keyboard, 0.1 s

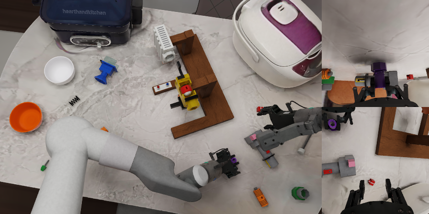R 328 781 209, -31 92 23, -48 -36 80, 42. L 249 905 98, 65 71 27, -40 2 92, 19. Camera 949, 0 95 31, 100 0 0

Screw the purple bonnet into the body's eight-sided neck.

R> a19 f2 s4 i5 q2 j2 L> a15 r13 w1 k4 q2 l4 x19
